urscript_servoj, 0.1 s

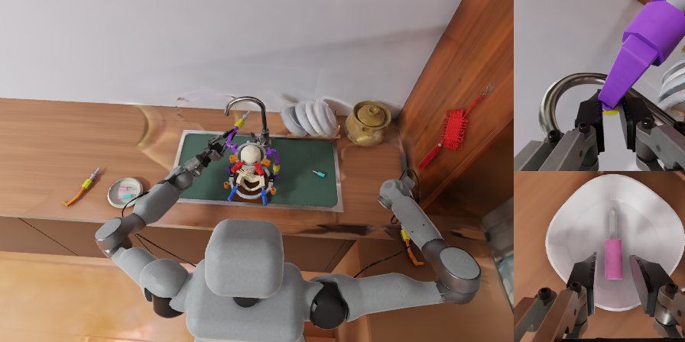R joints -104 -14 53 92 148 -15 53, 500 -601 28, 32 -35 -88, -74 -68 0, 31. L joints 10 -40 35 -80 -14 -37 -10, 670 115 248, 64 -69 34, -28 -62 -73, 12. Camera -163 -35 1227, 55 3 -84, 6 -100 0
servoj([-1.8228, -0.2449, 0.9251, 1.6096, 2.5866, -0.2625, 0.9200]) # right
rq_move(176) # right
servoj([0.1817, -0.6964, 0.6109, -1.3996, -0.2459, -0.6510, -0.1814]) # left
rq_move(224) # left

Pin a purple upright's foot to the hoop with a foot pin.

servoj([-1.8532, -0.2621, 0.9252, 1.5915, 2.5912, -0.2505, 0.8943]) # right
rq_move(177) # right
servoj([0.1833, -0.6994, 0.6116, -1.4044, -0.2354, -0.6490, -0.1881]) # left
rq_move(254) # left
